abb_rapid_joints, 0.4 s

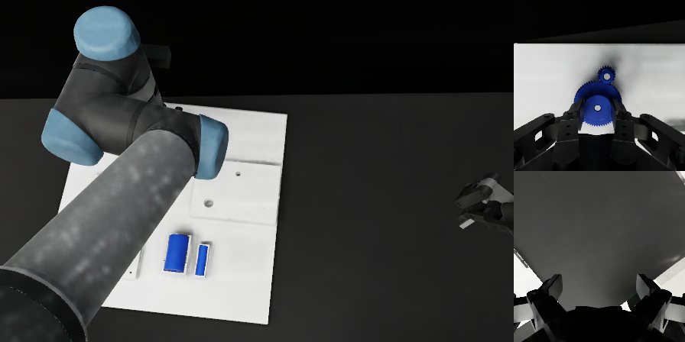R joints -203 -116 115 -90 -91 17, 337 -254 309, 1 -2 -100, -65 -76 1, 85. L joints -197 -62 102 -131 -90 -10, 613 203 39, 0 0 -100, -12 -99 0, 31. Camera 224 19 848, 36 -1 -93, -2 -100 0
T_ROB_R: MoveAbsJ [-203.4,-115.9,115.0,-90.2,-91.0,17.4], vmax, fine, tool0;
T_ROB_R: g_MoveTo 85.0;
T_ROB_L: MoveAbsJ [-197.1,-61.7,102.3,-130.5,-90.1,-9.8], vmax, fine, tool0;
T_ROB_L: g_MoveTo 31.1;

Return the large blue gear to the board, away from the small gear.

T_ROB_L: MoveAbsJ [-197.1,-62.6,101.6,-129.1,-90.1,-9.7], vmax, fine, tool0;
T_ROB_L: g_MoveTo 0.0;
